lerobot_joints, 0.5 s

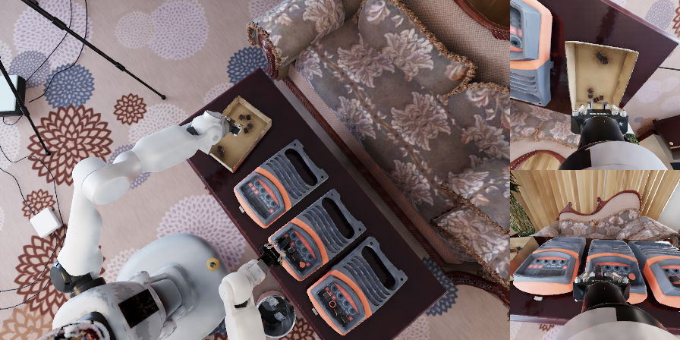R joints 15 47 -49 114 118 -21 70, 604 -81 97, 78 10 -61, 13 -99 0, 19. L joints 112 69 -35 -70 -3 -32 21, 695 393 96, 44 15 -89, -41 91 -5, 31. Camera 500 -24 1447, 11 16 -98, 84 -55 0
{"right_j1.pos": 15.5, "right_j2.pos": 47.3, "right_j3.pos": -49.1, "right_j4.pos": 113.6, "right_j5.pos": 118.0, "right_j6.pos": -21.5, "right_j7.pos": 70.4, "right_grip.pos": 19, "left_j1.pos": 112.2, "left_j2.pos": 69.1, "left_j3.pos": -35.1, "left_j4.pos": -69.5, "left_j5.pos": -2.6, "left_j6.pos": -31.7, "left_j7.pos": 21.4, "left_grip.pos": 30}

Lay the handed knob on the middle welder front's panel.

{"right_j1.pos": 16.5, "right_j2.pos": 47.0, "right_j3.pos": -51.9, "right_j4.pos": 113.3, "right_j5.pos": 117.6, "right_j6.pos": -19.8, "right_j7.pos": 69.1, "right_grip.pos": 6, "left_j1.pos": 116.6, "left_j2.pos": 66.8, "left_j3.pos": -34.8, "left_j4.pos": -66.2, "left_j5.pos": 8.0, "left_j6.pos": -30.3, "left_j7.pos": 14.5, "left_grip.pos": 32}
